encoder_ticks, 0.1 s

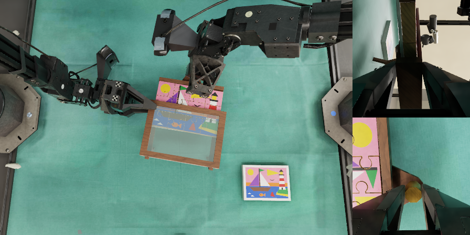R joints -13 12 13 4 48 -5, 88 -25 95, 1 28 -96, 99 -17 -4, 16. L joints 14 26 62 23 -88 -92, 6 67 83, -17 -98 -1, 0 -1 100, 24. Camera -133 8 664, 19 1 -98, 1 -100 0
1899,2189,2200,2099,2598,1987,16,2206,2347,2752,2312,1051,1007,24

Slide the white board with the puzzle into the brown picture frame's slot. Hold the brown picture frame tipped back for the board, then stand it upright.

1918,2181,2210,2098,2592,2008,0,2206,2347,2752,2312,1051,1007,0
